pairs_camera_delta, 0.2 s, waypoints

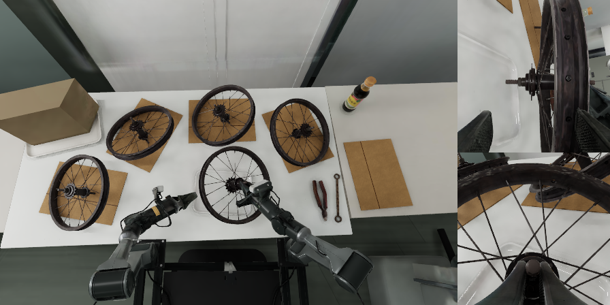R 59 125 1035, -57 -50 65, 82 -31 48, 9. L -149 170 1027, 80 -36 49, 44 -21 -87, 65. Camera 1193, 1 -35 -94

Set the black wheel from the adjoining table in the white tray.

R: position x=+1 y=+16 z=+30 rotation rx=-0.3 ry=-0.3 rz=-0.5 grip=-9 | L: position x=+0 y=+0 z=-1 rotation rx=-0.1 ry=+0.2 rz=+0.0 grip=+1
